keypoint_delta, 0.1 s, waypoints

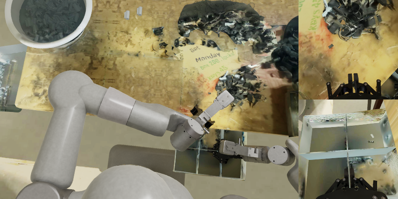R 239 1016 19, -71 69 8, 12 0 99, 3. L 208 946 151, 41 83 38, 69 0 -73, 3. Camera 958, 0 98 21, 100 0 0

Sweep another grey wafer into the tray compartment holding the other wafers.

R501501499499498507498498498 L488499491499503493493503499
